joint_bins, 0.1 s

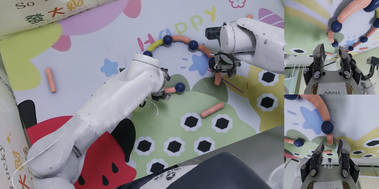R joints -1 -29 -26 -93 24 42 59, 382 -313 42, -6 7 -100, -23 -97 -6, 43. L joints 28 -89 -7 -69 -119 57 41, 395 -117 72, 0 -32 -95, 78 -59 20, 44. Camera 136 64 1282, 21 -8 -97, -37 -93 0

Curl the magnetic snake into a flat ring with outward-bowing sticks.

130 122 125 129 125 136 131 90 120 121 137 136 107 121 143 90
